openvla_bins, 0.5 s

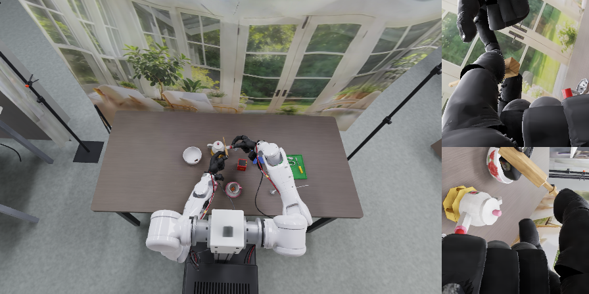R 69 -8 1346, -100 -9 -2, 0 28 -96, 31, tips 8 -121 197, 12 -166 193, -3 -123 118, 10 -123 107, 24 -121 99. L 28 41 1360, 64 -70 -31, 7 -35 93, 8, tips -14 128 193, -15 146 188, -28 122 116, -12 121 111, 6 120 103. Camera 1408, 2 -49 -87

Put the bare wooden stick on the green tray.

123 130 128 127 139 136 81 128 128 128 128 128 128 128 128 128 128 128 128 128 128 128 128 128 128 128 128 128 0 128 128 128 128 128 128 128 128 128 128 128 128 128 128 128
